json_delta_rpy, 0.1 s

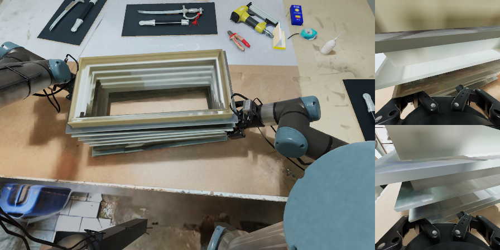R 493 -190 53, 13 72 -68, 98 -18 0, 88. L 596 332 55, -13 -72 -68, -98 18 0, 88. Camera 199 -75 735, 38 3 -93, 4 -100 -2

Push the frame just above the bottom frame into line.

{"right": {"position": {"x": 0.0, "y": 0.6, "z": 0.4}, "rotation": {"roll": 0.0, "pitch": 0.0, "yaw": 0.3}}, "left": {"position": {"x": -3.5, "y": 1.9, "z": 0.8}, "rotation": {"roll": 0.0, "pitch": 0.0, "yaw": 0.3}}}
